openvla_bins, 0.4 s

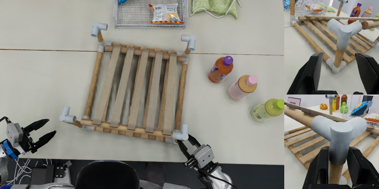R 121 129 820, -59 -73 33, 80 -57 16, 21. L -284 100 822, 80 -52 30, 59 66 -46, 46. Camera 947, 0 -26 -96

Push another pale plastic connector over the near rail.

128 128 128 128 128 128 35 153 127 150 134 132 87 143
